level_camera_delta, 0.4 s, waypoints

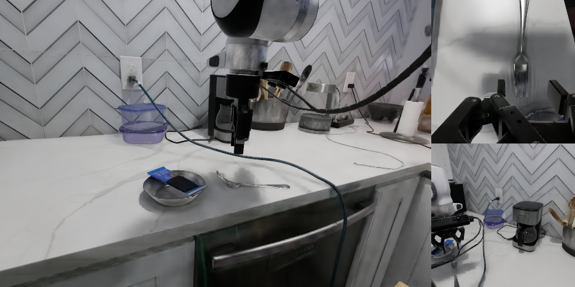R 60 167 505, 0 100 -1, 3 -1 -100, 48. Camera 269, 2 31 95, 100 -5 0

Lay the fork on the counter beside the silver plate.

R483569494500500500498
